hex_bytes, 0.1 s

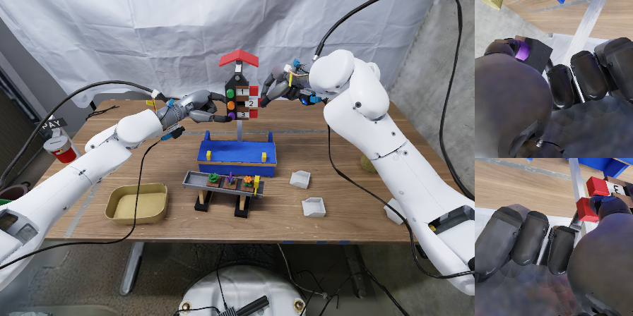R 68 357 558, -36 93 4, -24 -5 -97, 9, tips -63 -156 216, -65 -174 217, -31 -144 124, -10 -148 122, 4 -150 110. L -30 400 561, 86 50 -4, 5 -1 100, 38, tips -53 138 227, -52 187 228, -23 143 133, -4 147 129, 10 155 118. Camera 612, -1 73 69, 100 1 0

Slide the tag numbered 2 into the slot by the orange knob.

7CE811815800800800FFF800800800800800800800800800800800800800800800800800800800800800BBF800800800800800800800800800800800800800800800
